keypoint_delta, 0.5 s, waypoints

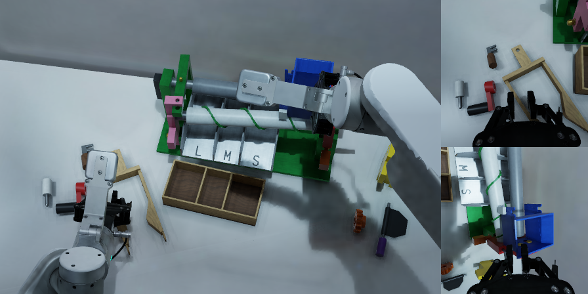R 142 811 532, -12 82 56, 14 -55 83, 11. L -190 983 455, -4 62 78, 99 10 -3, 18. Camera 1043, 0 87 49, 100 0 0

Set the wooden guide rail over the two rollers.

R500500500501498504500503496 L463475523554522462552519491
